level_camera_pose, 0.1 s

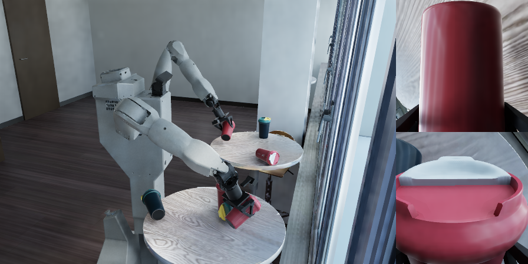R 180 768 1193, 41 89 19, 52 -6 -85, 77. L 195 773 2186, 50 86 -13, -76 50 41, 74. Base. Head 0 32. Camera 871, 0 34 94, 100 0 0
R545692548541589519552494415077 L549693797550586487424550541074 B500500500 E500500

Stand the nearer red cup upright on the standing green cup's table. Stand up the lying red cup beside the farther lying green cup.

R543691548547586520550492414058 L550692796554583488430553548057 B500500499
